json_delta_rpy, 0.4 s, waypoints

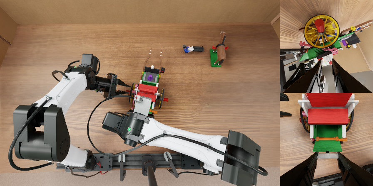R 181 19 131, 43 -13 -89, -24 -97 3, 47. L 298 80 141, -2 -86 -50, 90 -23 36, 25. Camera 59 26 791, 32 0 -95, -2 -100 0

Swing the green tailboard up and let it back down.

{"right": {"position": {"x": 22.1, "y": -3.2, "z": 15.1}, "rotation": {"roll": 1.0, "pitch": -1.7, "yaw": -0.3}, "grip": 0.04}, "left": {"position": {"x": -0.1, "y": 0.0, "z": -0.1}, "rotation": {"roll": 0.1, "pitch": -0.1, "yaw": -0.1}, "grip": 0.28}}
